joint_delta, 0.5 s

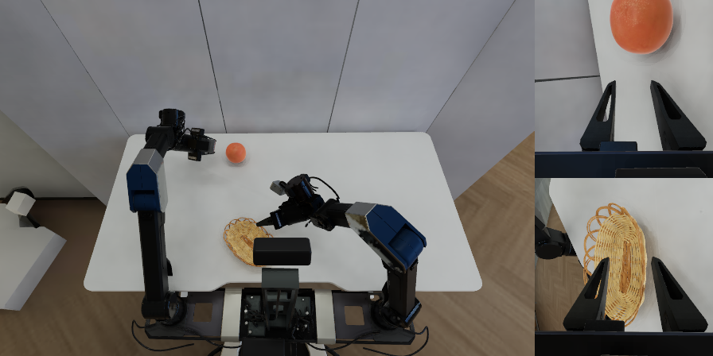R joints 45 112 -60 -8 36 27, 235 45 82, 0 81 -59, 56 -49 -67, 44. L joints 0 137 -118 42 -36 99, 518 236 82, 41 -57 -71, -81 13 -58, 38. Camera -118 13 925, 52 2 -86, 2 -100 -2

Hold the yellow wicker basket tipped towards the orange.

R503563485482538451492 L502505494506500502499
